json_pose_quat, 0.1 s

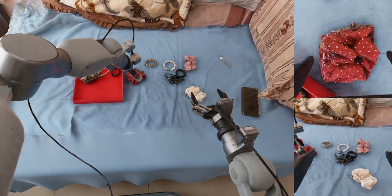R 417 -222 254, 95 12 -29, 12 -99 0, 100. L 649 26 22, 23 -30 -92, -77 -63 1, 100. Camera 104 29 820, 46 -6 -89, -5 -100 4
{"right": {"position": [0.417, -0.222, 0.254], "rotation": [0.038, -0.801, -0.049, -0.595], "gripper": 0.100}, "left": {"position": [0.649, 0.026, 0.022], "rotation": [0.087, 0.887, -0.419, 0.173], "gripper": 0.100}}

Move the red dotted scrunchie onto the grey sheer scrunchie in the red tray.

{"left": {"position": [0.654, 0.024, 0.004], "rotation": [0.083, 0.889, -0.416, 0.172], "gripper": 0.093}}
